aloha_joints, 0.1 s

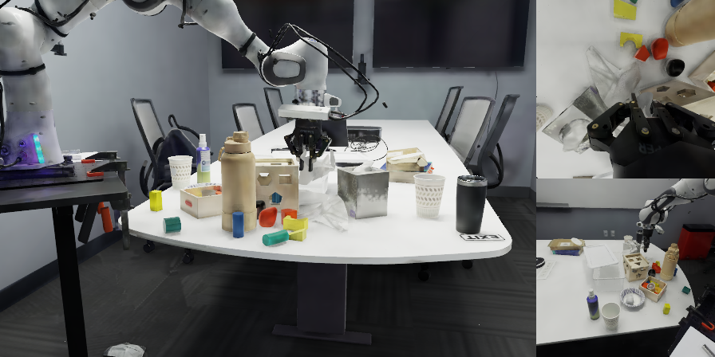R joints -21 57 2 -74 -1 129 -65, 692 -232 149, -3 4 -100, -71 70 5, 22. Camera 21 -1433 403, 41 89 -20, 91 -42 -1
[-0.362, 1.001, 0.043, -1.288, -0.014, 2.251, -1.143, 0.25]

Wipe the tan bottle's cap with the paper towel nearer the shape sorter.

[-0.381, 1.038, 0.033, -1.327, -0.035, 2.321, -1.187, 0.00]
